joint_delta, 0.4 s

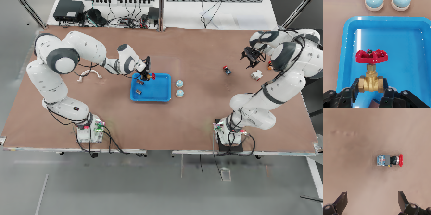R joints -40 10 19 -129 10 134 -146, 500 -679 135, 1 18 -98, 87 48 9, 84. L joints -18 14 -30 -137 -32 164 74, 365 103 101, -1 -38 -92, -100 -2 1, 39. Camera -313 -11 1170, 37 0 -93, 2 -100 1

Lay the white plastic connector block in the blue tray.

R483550463550442506469500 L463553531496542553476461
